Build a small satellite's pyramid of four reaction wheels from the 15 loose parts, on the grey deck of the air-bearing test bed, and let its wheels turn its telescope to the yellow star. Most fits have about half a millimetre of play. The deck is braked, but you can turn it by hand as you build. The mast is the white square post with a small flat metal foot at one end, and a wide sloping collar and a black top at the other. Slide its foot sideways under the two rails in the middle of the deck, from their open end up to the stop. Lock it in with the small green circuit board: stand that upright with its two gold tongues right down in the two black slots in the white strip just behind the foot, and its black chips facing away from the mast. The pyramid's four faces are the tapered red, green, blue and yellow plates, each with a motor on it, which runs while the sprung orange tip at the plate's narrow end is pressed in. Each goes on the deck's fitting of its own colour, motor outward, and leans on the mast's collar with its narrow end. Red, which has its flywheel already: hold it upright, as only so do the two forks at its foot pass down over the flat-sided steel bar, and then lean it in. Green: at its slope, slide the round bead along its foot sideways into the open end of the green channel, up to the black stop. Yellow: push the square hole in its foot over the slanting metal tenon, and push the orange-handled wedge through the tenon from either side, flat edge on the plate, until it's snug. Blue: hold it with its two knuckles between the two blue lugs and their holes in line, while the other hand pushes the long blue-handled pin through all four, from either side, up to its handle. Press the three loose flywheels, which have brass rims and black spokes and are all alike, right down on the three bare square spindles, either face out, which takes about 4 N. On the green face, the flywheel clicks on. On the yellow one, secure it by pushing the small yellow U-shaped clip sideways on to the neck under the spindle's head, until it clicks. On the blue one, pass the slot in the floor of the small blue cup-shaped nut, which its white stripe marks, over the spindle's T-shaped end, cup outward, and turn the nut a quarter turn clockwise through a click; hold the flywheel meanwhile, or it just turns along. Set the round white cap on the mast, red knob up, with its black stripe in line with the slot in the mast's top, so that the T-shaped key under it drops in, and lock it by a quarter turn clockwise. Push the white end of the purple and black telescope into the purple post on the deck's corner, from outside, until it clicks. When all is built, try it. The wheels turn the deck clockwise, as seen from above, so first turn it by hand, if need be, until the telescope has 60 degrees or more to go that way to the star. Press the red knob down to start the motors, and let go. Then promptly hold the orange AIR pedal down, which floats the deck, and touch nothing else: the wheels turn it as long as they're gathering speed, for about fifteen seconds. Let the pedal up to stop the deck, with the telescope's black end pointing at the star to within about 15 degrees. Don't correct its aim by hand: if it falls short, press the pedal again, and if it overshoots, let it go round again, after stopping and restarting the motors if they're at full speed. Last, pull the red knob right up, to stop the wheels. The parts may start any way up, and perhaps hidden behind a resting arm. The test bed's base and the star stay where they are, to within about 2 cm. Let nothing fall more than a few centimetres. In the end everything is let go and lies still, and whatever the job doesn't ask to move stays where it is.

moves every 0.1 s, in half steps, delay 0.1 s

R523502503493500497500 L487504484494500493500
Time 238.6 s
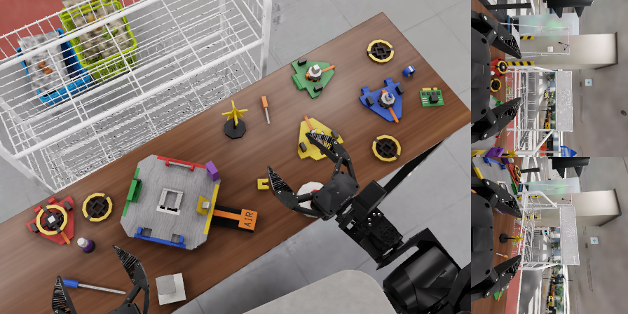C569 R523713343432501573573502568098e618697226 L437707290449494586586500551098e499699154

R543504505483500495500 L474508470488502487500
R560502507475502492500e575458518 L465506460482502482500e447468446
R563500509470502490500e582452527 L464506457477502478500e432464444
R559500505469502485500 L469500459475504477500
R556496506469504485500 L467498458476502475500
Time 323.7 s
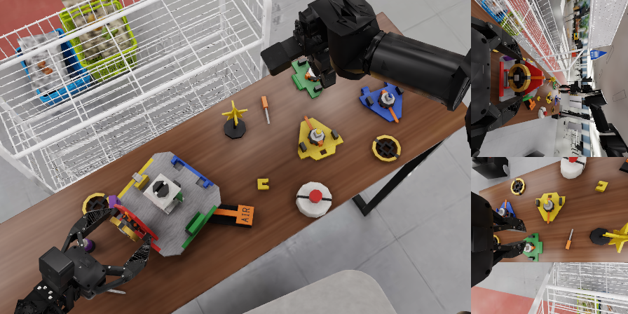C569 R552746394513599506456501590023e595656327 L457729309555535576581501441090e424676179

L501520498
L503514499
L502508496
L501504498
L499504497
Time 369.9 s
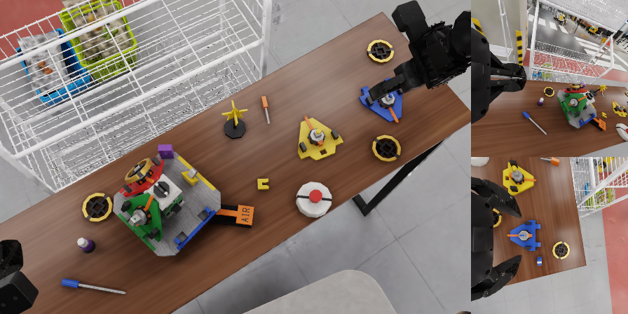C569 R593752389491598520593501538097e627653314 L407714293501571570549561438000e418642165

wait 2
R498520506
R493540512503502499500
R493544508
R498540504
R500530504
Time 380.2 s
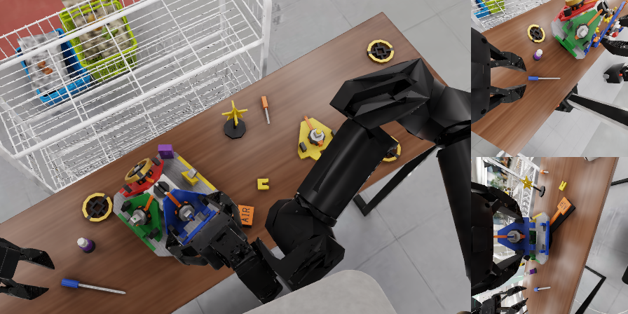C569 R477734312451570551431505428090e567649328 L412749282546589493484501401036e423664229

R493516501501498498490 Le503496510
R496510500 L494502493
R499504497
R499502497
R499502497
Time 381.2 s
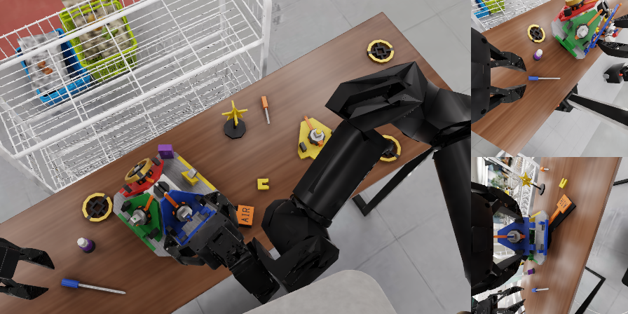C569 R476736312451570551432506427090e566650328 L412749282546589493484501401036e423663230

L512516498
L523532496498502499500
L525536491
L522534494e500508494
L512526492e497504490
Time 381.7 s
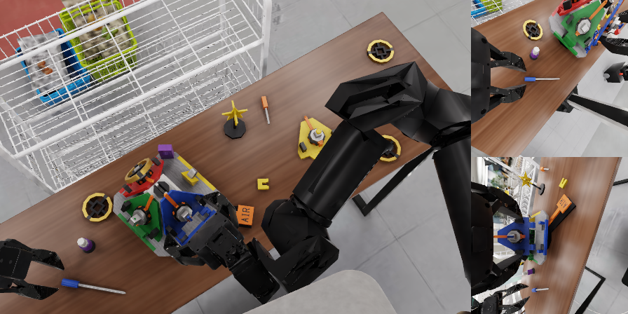C569 R476736312451571551432506427090e566650328 L415755282546588492483500401036e424665230

L512520496
L507512499500500500464
L503504499500500500464e496494494
L499500497500500500473
L499500497500500500488
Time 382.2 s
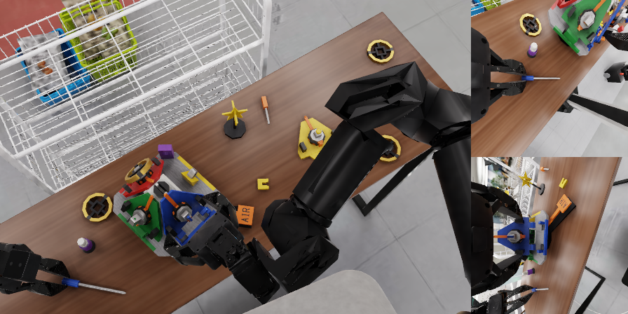C569 R476736312451571551432506427090e566650328 L417758281546588492483500401013e424666229

L499500497500500500488
L499502497500500500488
L500484500
L500466500
L502454501
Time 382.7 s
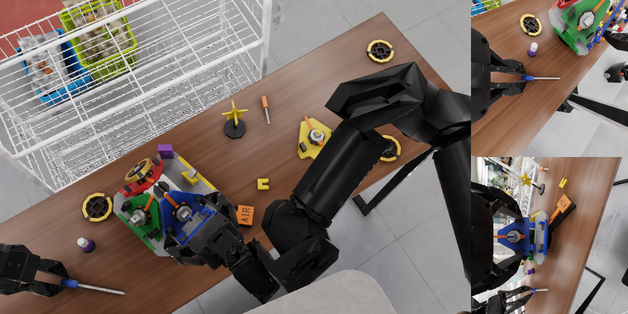C569 R476736312451571551432506427090e566650328 L417756281546588492484500401013e422664227

L506456502
L504474500
L503490499
hold
hold
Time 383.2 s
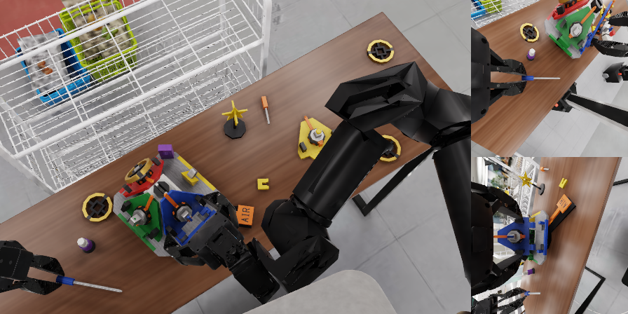C569 R476736312451571551432506427090e566650328 L417749281546588493483501401013e418657223

hold
R501506498
R501512498
R501512498
R500510500
R498506499
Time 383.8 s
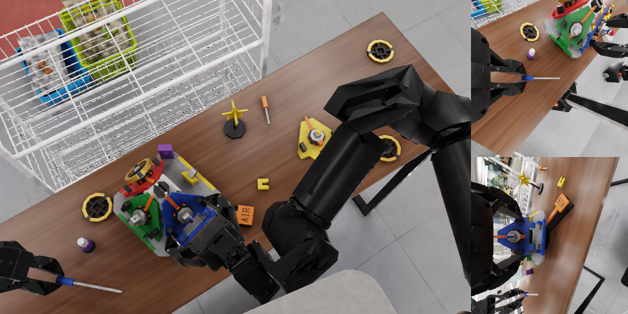C569 R476738311451571551432506427090e565651327 L417749281546588493483500401013e418657223

R496504498
R498502499501500503490
R500502500498500504490
R500502500497500503490
R500502500496500505490
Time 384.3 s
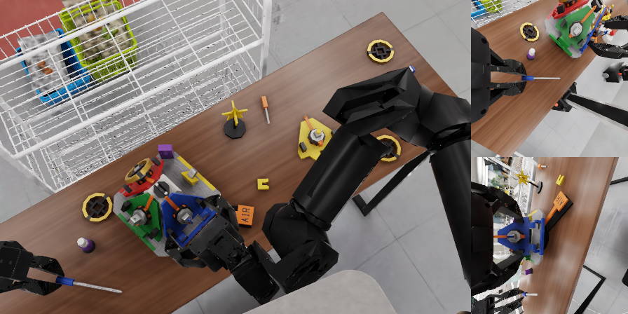C569 R476739311450570551432505427090e565652327 L417749281546588493483500401013e418657223

R502502501496500505490
R502502501496500505490
hold
R502500501497502503490
R500500500
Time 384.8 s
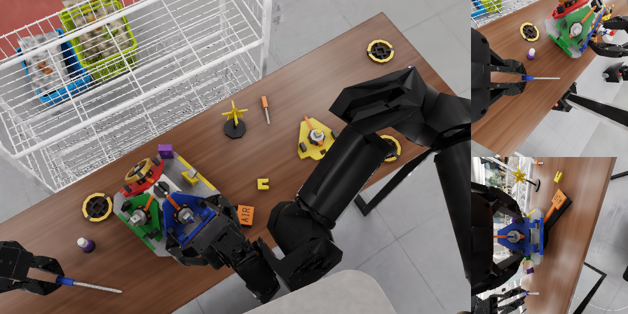C569 R476740312448570549432500427090e568653328 L417749281546588493483500401013e418657223

hold
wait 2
R499500502497500501490
R499504502496502500490
R500510500
R500514500496500498490
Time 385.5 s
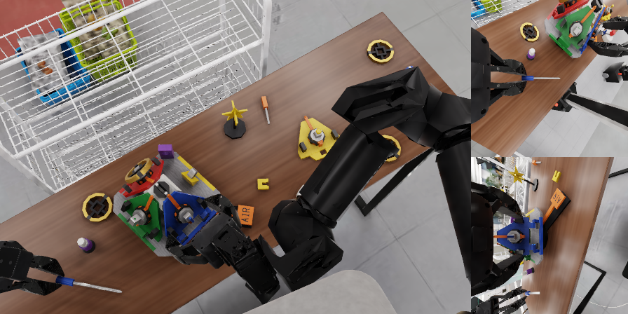C569 R476740312448571548431498428090e569653328 L417749281546588493483500401013e418657223

R500512500
R500504500
hold
hold
L504484500499494502490
L510466497500488504490
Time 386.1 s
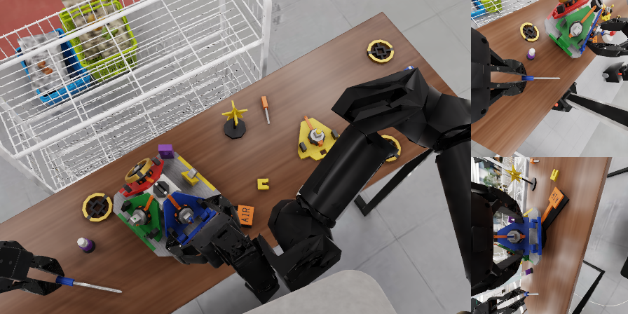C569 R476742312448572547431498428090e569654328 L417749281546589493484500401013e417656220

L526458495504480506490
L542460493507474505490
L552470489507470505490
L555478488507468505490
L554486485507470505490
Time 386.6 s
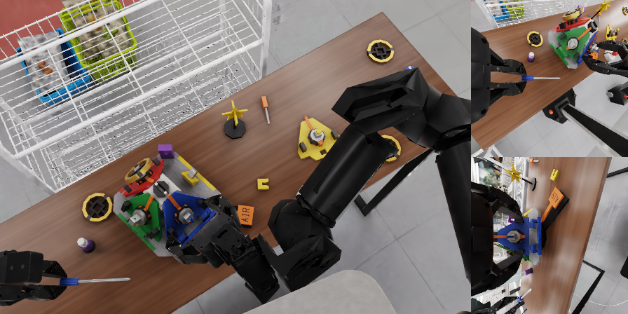C569 R476742312448572547431498428090e569654328 L423741279541591507510503401013e411645200

L550492488507470503490
L550496488508468501490
L548496487508466501490
L548498487508468501490
L548498487509468499490
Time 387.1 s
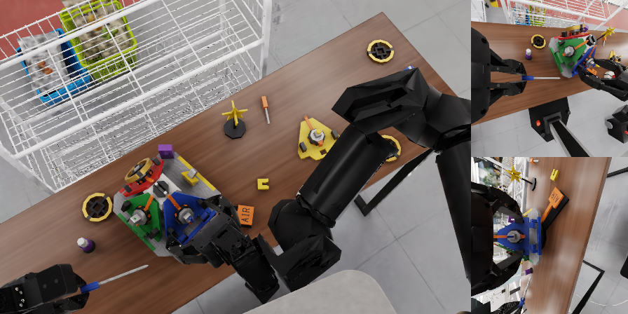C569 R476742312448572547431498428090e569654328 L433740276533591525541510409013e413643182

L549502486508468497490
L550504484508468497490
L546510489508472497490
L540512493507480499490
L532512496505484498490
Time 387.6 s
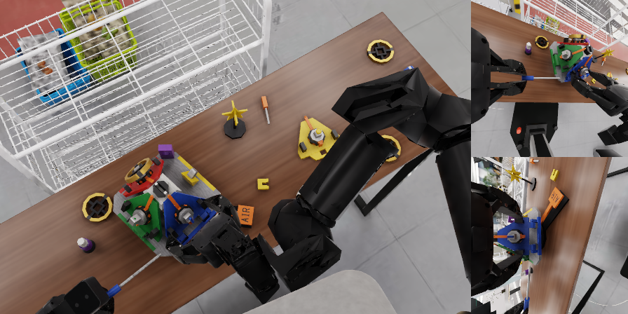C569 R476742312448572547431498428090e569654328 L444741273525588540565515426013e415644173

L523508496503490497490
L513510501503494499490
L510510506
L513510505500496500490
L512508507
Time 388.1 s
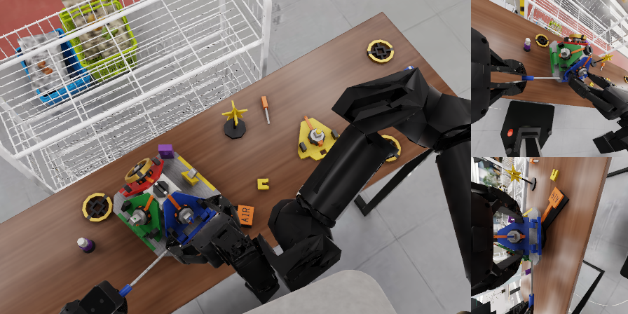C569 R476742312448572547431498428090e569654328 L449743273523587544571516431013e415645174

L512508507500498500490
L511508509503496499490
L506506507
L503502503
hold
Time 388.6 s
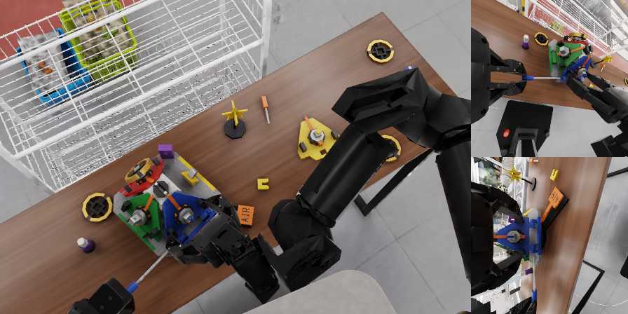C569 R476742312448572547431498428090e569654328 L451745275522586545573516434013e414645177

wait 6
L499502502
L498504504503502499490
L502502505
L506504502
L508502506
L508502507
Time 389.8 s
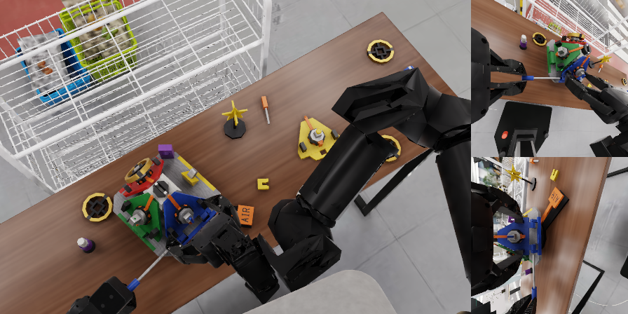C569 R476742312448572547431498428090e569654328 L452745276523585547572517433013e414646178

L507502509
L507502509
L508500507
L506500507
L507500509
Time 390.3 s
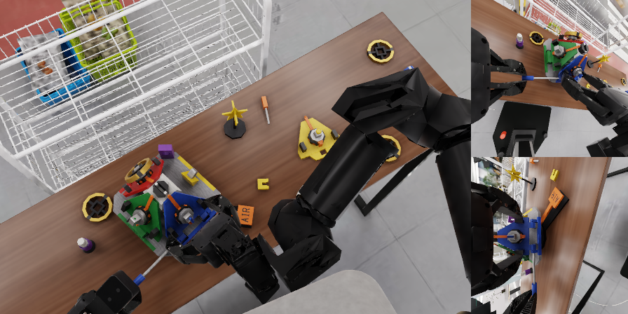C569 R476742312448572547431498428090e569654328 L454745279523585547572517433013e413646181

L507500509
L502502505
hold
hold
hold
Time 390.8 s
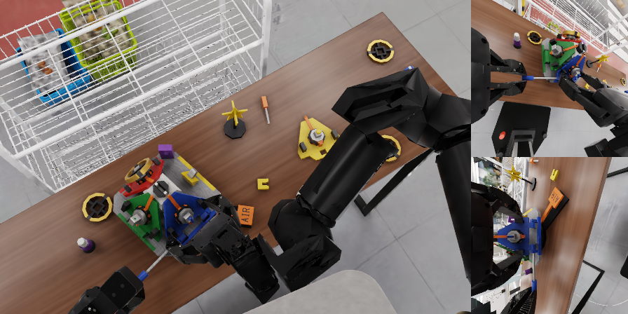C569 R476742312448572547431498428090e569654328 L455745280523585547572517433013e412646184

L504500506
L512502513
L518500520
L521500522
L522500524
L522500524
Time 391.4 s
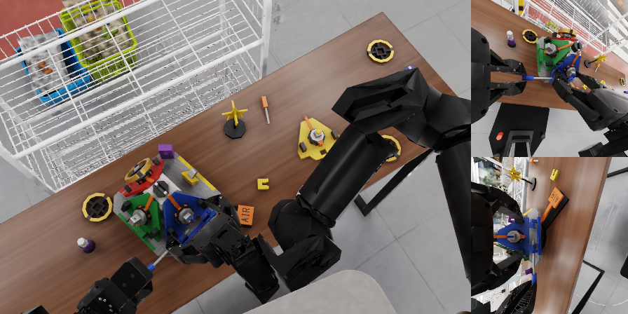C569 R476742312448572547431498428090e569654328 L459745284523585547573517433013e412647190

L522500524
L522500524
L518500520
L515500517
L514500514
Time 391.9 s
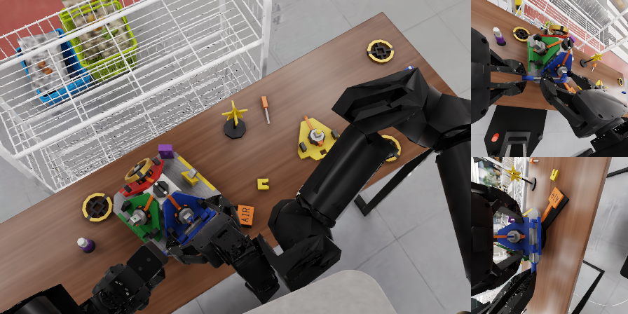C569 R476742312448572547431498428090e569654328 L465745290523585547573517433013e412648199

L512500513
L513500516
L517498518
L515498517
L512496513
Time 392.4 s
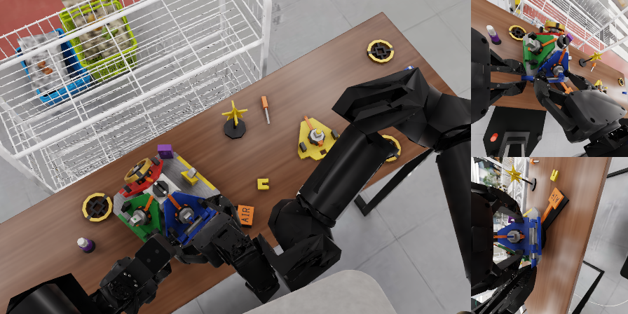C569 R476742312449572547431498428090e569654328 L467745293523586546572517433014e412648204

L510498513
L507498509
L506498507
L509498510
L507498509
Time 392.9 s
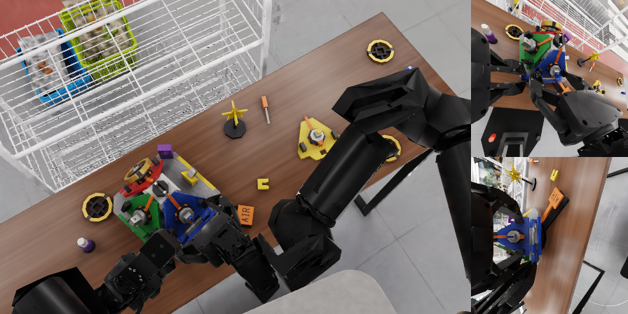C569 R476742312449572547431498428090e569654328 L469746295523586546573517433014e412649206

L508496507
L506496507
L506496507
L506496507
L506496507
L506496507
L506496507
L506496507
L506496507
L506496507
L506496507
L506496507
L505496504
L501498503
L498498499
L495500496
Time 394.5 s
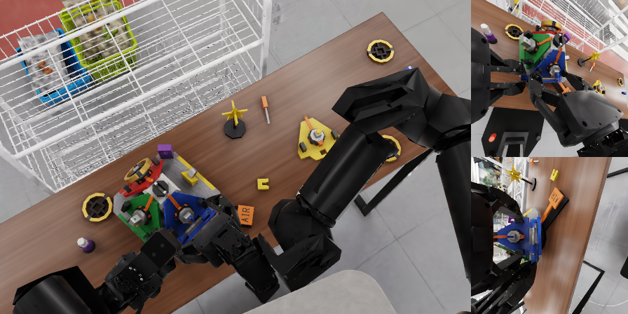C569 R476742312448572547431498428090e569654328 L469746295523586546573517433013e412649207

L494500493500500500490
L492500493
L494500493
L497500497
hold
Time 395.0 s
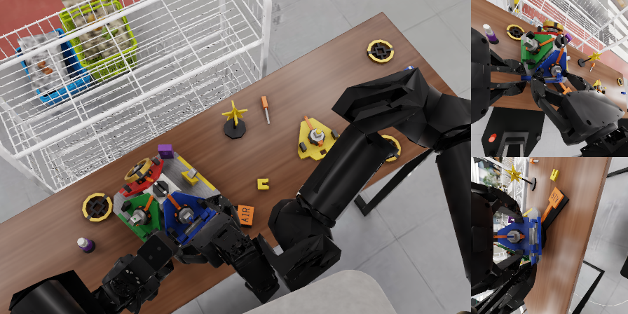C569 R476742312448572547431498428090e569654328 L468746294523586546573517433014e412649205

hold
L494500493
L490498487
L489498485
L488498487
L490498487
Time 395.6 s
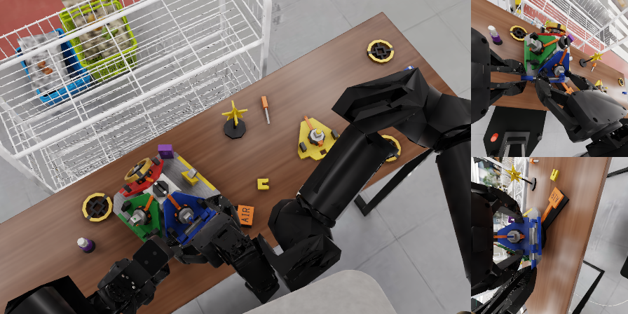C569 R476742312448572547431498428090e569654328 L466746292523586546573517433013e412648202

L490496487503502499490
L490496487
L490498487
L492498488
L492498488
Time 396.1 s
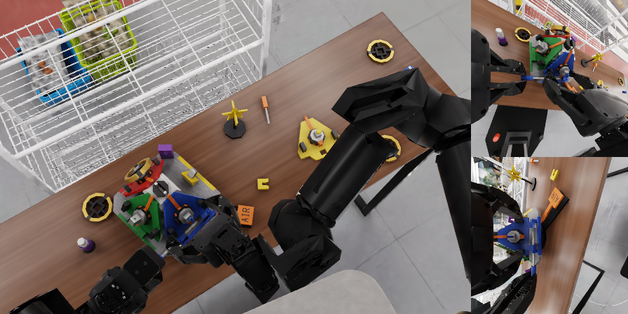C569 R476742312448572547431498428090e569654328 L463746288523585547572517433014e411648196

L492498488
L492498488
L492498488
L492498488
L490498487
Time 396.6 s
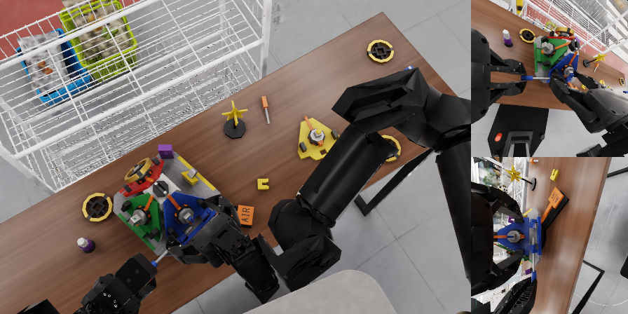C569 R476742312448572547431498428090e569654328 L460746285523585547572517433014e412647192

L490498487
L492498488
L492498488
L490498487
L490498487
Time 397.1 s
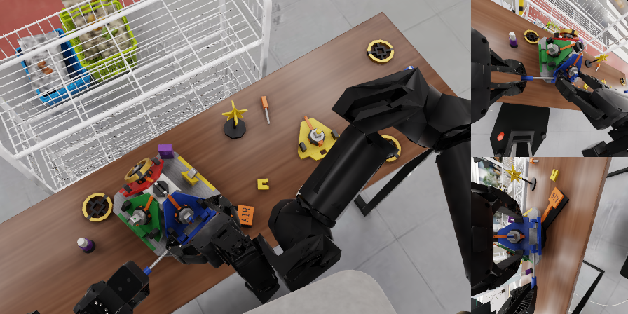C569 R476742312448572547431498428090e569654328 L457746282523585547572517433014e412646187

L492498488
L492498488
L490498487
L490498487
L497498492
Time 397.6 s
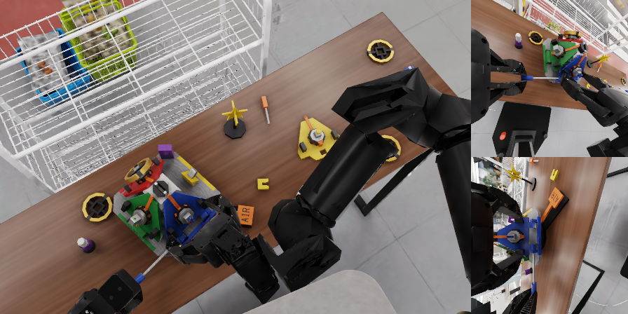C569 R476742312448572547431498428090e569654328 L454746279523585547572517433013e413646182

L497498492
L495498491
L497500492
L497498492
L496498490
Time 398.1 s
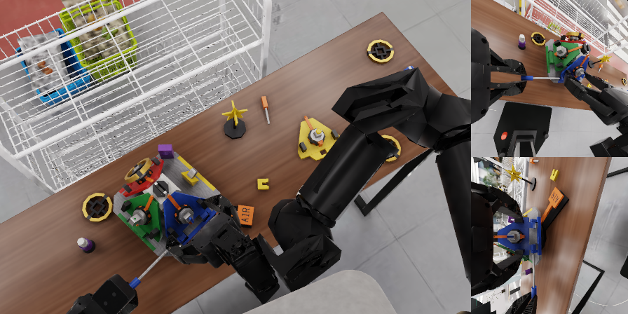C569 R476742312448572547431498428090e569654328 L452746277523585547572517433014e413646179

L497498490
L502498494
L504498500
L504500500
L504500500
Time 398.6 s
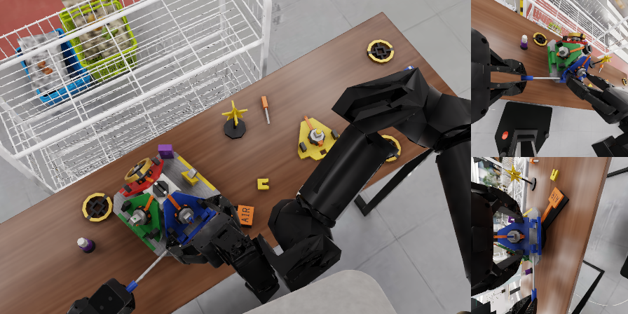C569 R476742312448572547431498428090e569654328 L451746276523585547572517433014e414646177

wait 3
L506498502499500502490
L507498503499498502490
L508498507
L506500511
L508500512
L506500511
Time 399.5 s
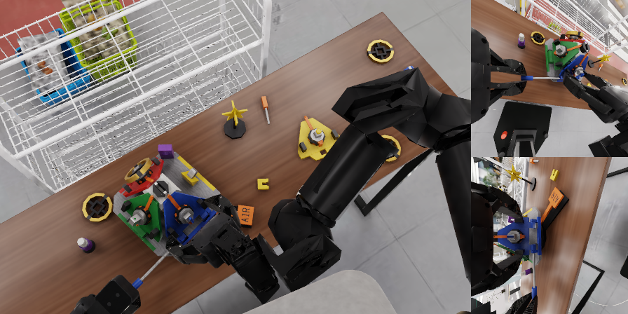C569 R476742312448572547431498428090e569654328 L454745277522585547573518433014e413646180

L509500510
L509500510
L510500508
L510502508
L505502504
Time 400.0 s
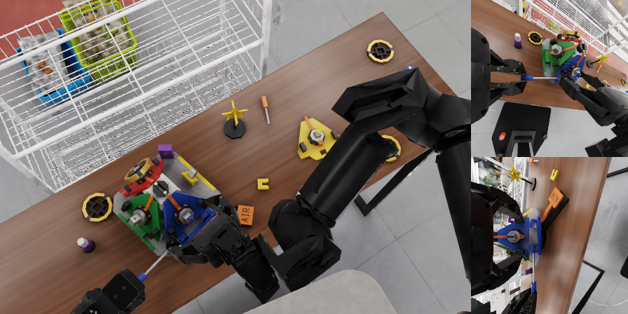C569 R476742312448572547431498428090e569654328 L456745280522585547573518434013e412646183

hold
hold
hold
L502502501499500497490
L503504503500500496490
L509504510
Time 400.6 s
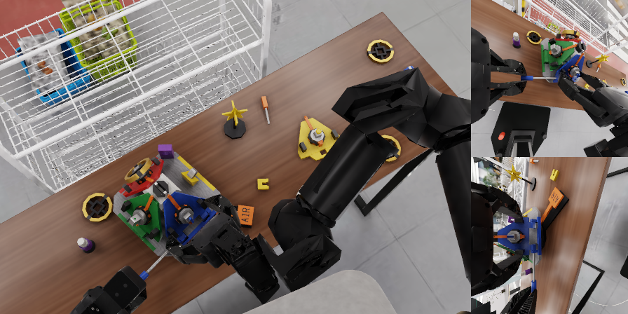C569 R476742312448572547431498428090e569654328 L456745280523585547573517433013e412646185

L512504513501500498490
L518500520
L521500524
L522500526
L522500524
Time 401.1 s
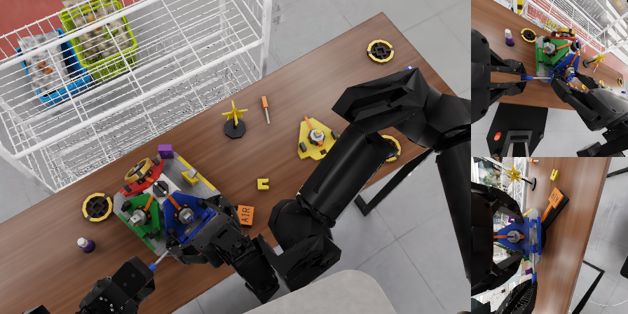C569 R476742312448572547431498428090e569654328 L460746285524585547573516434013e412647191

L522500524
L521500524
L518500520
L515500517
L514500514
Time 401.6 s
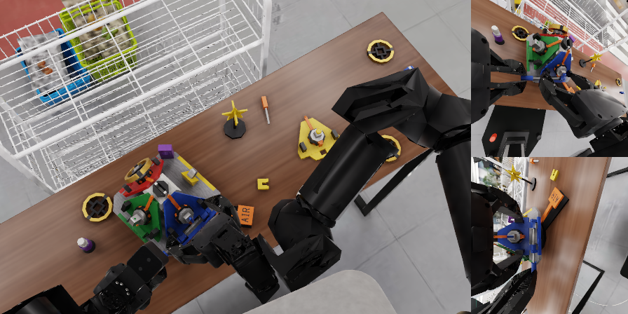C569 R476742312448572547431498428090e569654328 L466746291524585547573516434013e412648199

L512500513
L514500514
L514500514
L509500510
L510498508
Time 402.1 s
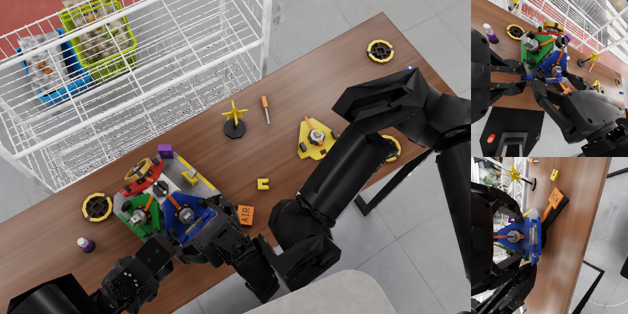C569 R476742312449572547431498428090e569654328 L468746294524585547573516434014e412649204

L511498511
L513498512
L511500511
L508500507
L505498504
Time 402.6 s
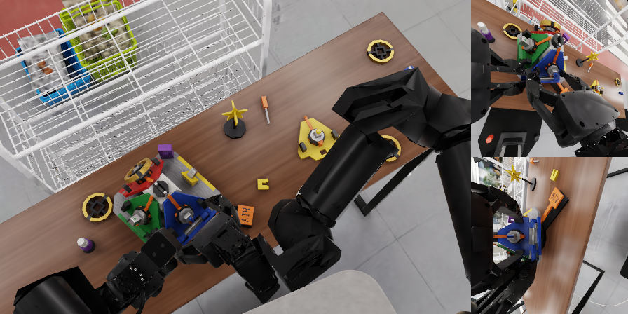C569 R476742312448572547431498428090e569654328 L470746296524585547573516434014e412649207

L505498504
L505498504
L505498504
L505498504
L505498504
L505498504
L505498504
L505498504
L505498504
L505498504
L505498504
L502500501
L497500497
L494500493
L493502491498498499490
L494502493
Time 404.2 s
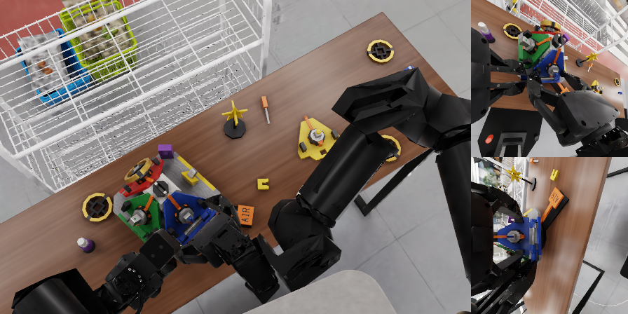C569 R476742312448572547431498428090e569654328 L470746295524585547573516434014e412649206

L495502496
L497502497
L497502497
L497502497
L497502497
L497502497
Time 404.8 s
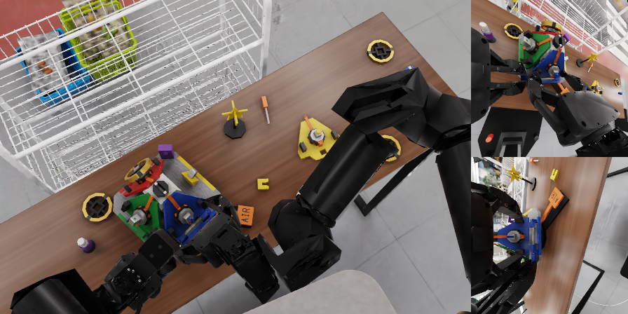C569 R476742312448572547431498428090e569654328 L469746295524585547573516434013e412649205

L497502497
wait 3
L496500494502502501490
L491500490
L492500488
L492500488
L492500488
L490500487
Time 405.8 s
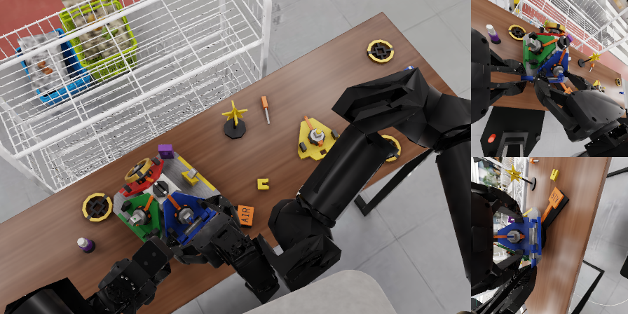C569 R476742312448572547431498428090e569654328 L467746292524585547573517434013e412648201

L490500487
L491500490
L495498491
L495496491
L495496491
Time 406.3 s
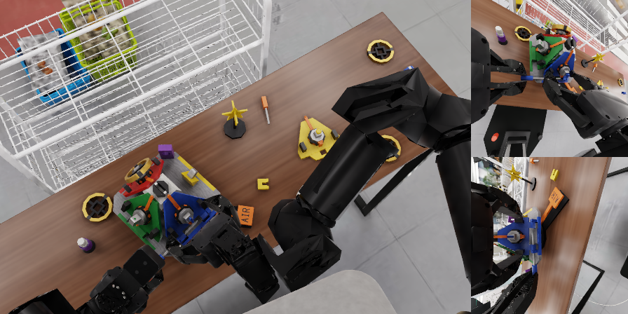C569 R476742312448572547431498428090e569654328 L463746288524585547573516434013e411648196

L495496491
L495496491
L494496493
L496494494
L495494491
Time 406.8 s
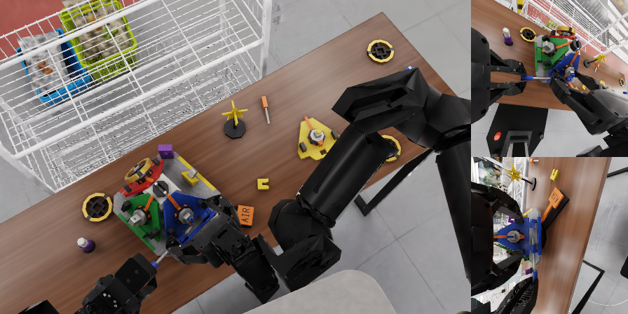C569 R476742312448572547431498428090e569654328 L460747285524585547573516434013e412647192

L494494493
L496496494
L496496494
L496494494
L494494493
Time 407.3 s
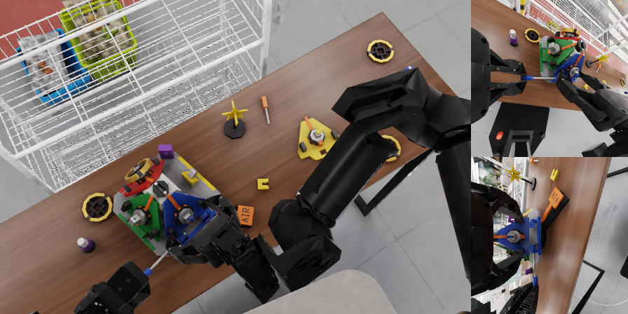C569 R476742312448572547431498428090e569654328 L457747282523585547573516434013e412647187

L496494494
L496494494
L496494494
L496494494
L496494494
